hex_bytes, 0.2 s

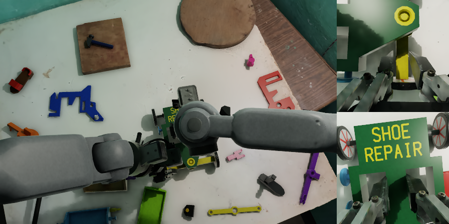R 43 869 255, -5 97 25, 98 0 20, 26. L 22 890 150, 49 87 10, 20 0 -98, 23. Camera 922, 0 94 33, 100 0 0

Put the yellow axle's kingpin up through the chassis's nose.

7EF802829800800800FFF804800802800800800A62
